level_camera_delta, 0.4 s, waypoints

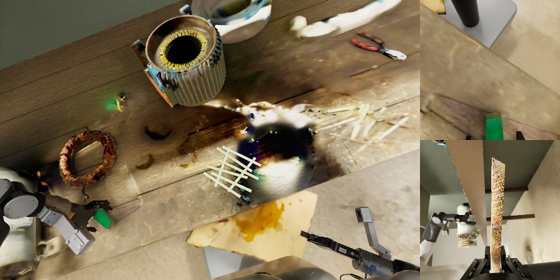R 160 766 -8, -92 6 39, 3 100 -8, 13. L -463 686 40, 14 99 -10, -59 1 -80, 70. Camera 719, -15 91 38, 99 16 0

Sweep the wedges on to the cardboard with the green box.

R500500500500500500487 L500510499499500500446
